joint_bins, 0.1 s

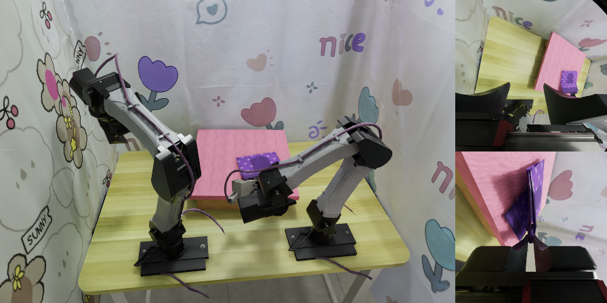R joints 95 74 41 -70 64 15, 138 -102 145, 91 -3 -42, 42 0 91, 12. L joints 44 71 92 -83 36 18, 218 312 303, 68 -16 -72, 15 -93 35, 80. Camera -524 125 841, 76 -8 -65, -11 -99 0

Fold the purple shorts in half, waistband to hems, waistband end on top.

128 128 128 128 128 128 105 128 128 128 128 128 128 236
